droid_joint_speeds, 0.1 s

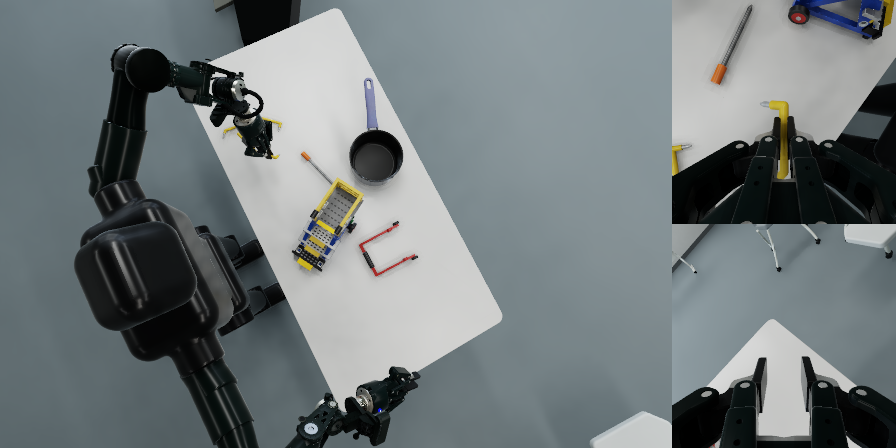R joints 102 -84 -58 104 -28 -26 1, 398 -506 234, 83 -21 -52, -51 -67 -54, 29. L joints -101 45 51 -86 -99 20 33, 336 245 155, 6 -45 -89, -75 -61 26, 8. Camera 320 -207 1512, 7 13 -99, 88 -47 0

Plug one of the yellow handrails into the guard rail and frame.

[0.08, -0.06, 0.09, 0.13, 0.21, 0.36, 0.11, 0.66, 0.09, 0.32, -0.44, -0.17, -0.05, 0.04, 0.07, 1.00]
